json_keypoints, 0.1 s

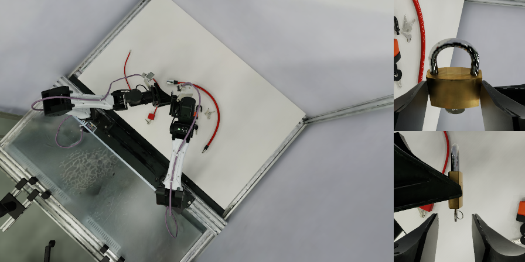R 326 -25 224, 33 67 -67, 68 -66 -32, 31. L 334 18 174, 81 -50 -30, 22 -21 95, 48. Camera 235 -235 1277, 6 5 -100, 66 -75 0
{"right": {"points": [286.9, -105.6, 303.8, 308.8, -8.6, 232.0, 343.7, -42.2, 215.4]}, "left": {"points": [236.2, 77.7, 209.5, 341.5, 10.8, 206.6, 326.4, 24.8, 141.4]}}

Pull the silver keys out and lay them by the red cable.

{"right": {"points": [276.2, -105.1, 283.8, 298.6, -8.7, 211.1, 334.2, -43.1, 195.1]}, "left": {"points": [236.2, 77.7, 209.5, 336.7, 15.3, 185.8, 331.2, 20.4, 162.2]}}
